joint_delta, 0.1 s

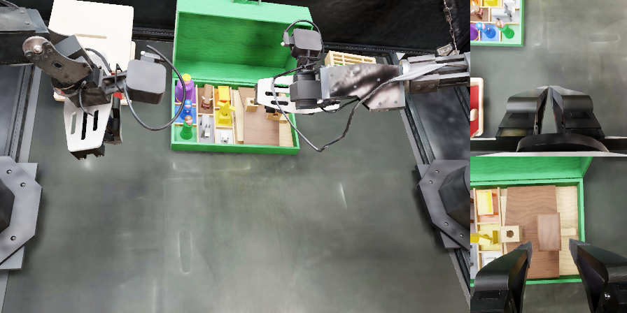R joints -12 17 10 -33 60 95, 190 -63 88, 48 1 -88, -2 -100 -2, 40. L joints 22 -35 48 -7 57 26, 67 237 153, 0 -38 -93, -100 0 0, 0. Camera -260 191 700, 46 -21 -86, -10 -98 19

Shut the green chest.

R507486486504516494501
